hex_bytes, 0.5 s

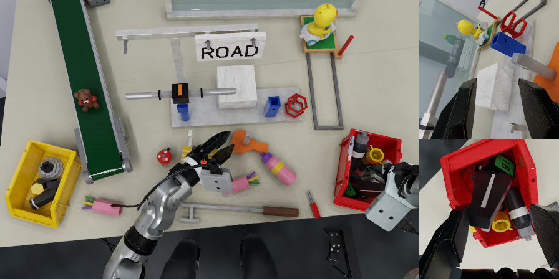R 341 696 111, -3 99 10, -83 -8 55, 57. L 39 703 202, 72 19 67, 22 85 -48, 36. Camera 821, 0 96 28, 100 0 0

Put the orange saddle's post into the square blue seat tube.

8008008008008008004DF87F8758815A4834BF08CD
